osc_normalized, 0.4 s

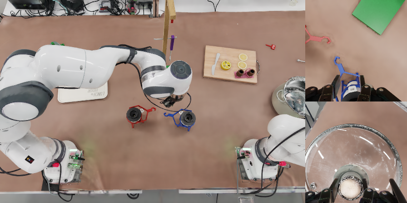R 81 -1017 159, -1 0 -100, -58 82 1, 43. L 235 -82 182, 7 -3 -100, 62 -78 7, 36. Camera -92 24 1045, 36 1 -93, 0 -100 -1

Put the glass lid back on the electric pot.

[0.078, 0.082, 0.241, 0.004, -0.004, 0.100, 0.93, 0.176, 0.241, 0.009, -0.014, -0.056, -0.117, 0.15]
